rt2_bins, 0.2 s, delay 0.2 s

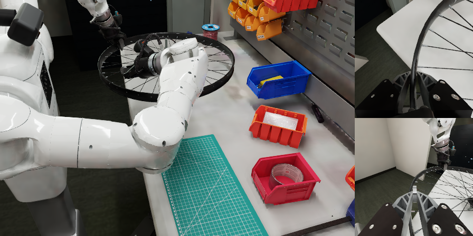R 271 274 160, -55 73 -41, 79 61 4, 8. L 269 672 68, 30 27 -92, 69 -72 1, 12. Camera 215 -670 653, 19 78 -60, 97 -24 0

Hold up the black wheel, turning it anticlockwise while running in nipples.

0 129 128 129 128 128 128 255 125 125 128 127 128 131 255
